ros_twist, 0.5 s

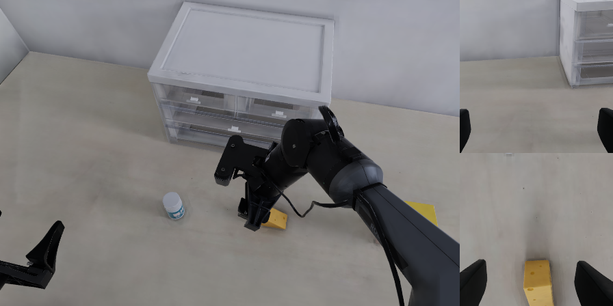R 330 -34 117, 1 30 -95, 99 -12 -3, 69. L 181 299 192, 97 2 -22, 0 -100 -7, 98. Camera 104 -43 634, 51 11 -85, 21 -98 0

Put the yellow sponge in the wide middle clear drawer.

right_twist: {linear: {x: 0.019, y: -0.092, z: -0.010}, angular: {x: 0.15, y: -0.03, z: 0.23}}
right_gripper: {position: 0.070}
left_twist: {linear: {x: 0.000, y: 0.000, z: 0.000}, angular: {x: 0.00, y: 0.00, z: 0.00}}
left_gripper: {position: 0.098}
